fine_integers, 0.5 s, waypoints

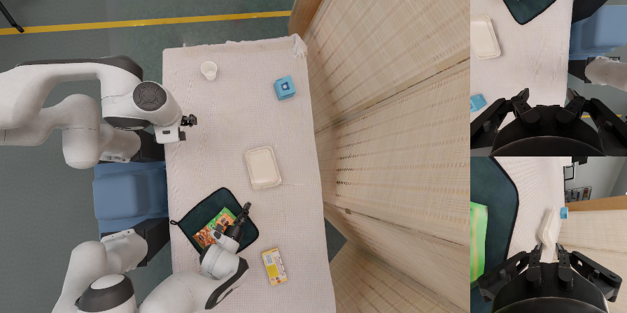R 552 -94 90, 54 77 -35, 21 28 94, 31. L 322 253 296, -4 1 -100, -100 1 4, 85. Camera 508 61 1140, 1 7 -100, 100 -9 1
55234,-9402,9021,7139,22261,15437,3097,32178,25285,29647,21926,-22178,-523,8495

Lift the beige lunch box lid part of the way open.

56785,-6842,6512,7130,22261,15403,3107,32178,25284,29646,21926,-22179,-523,8494
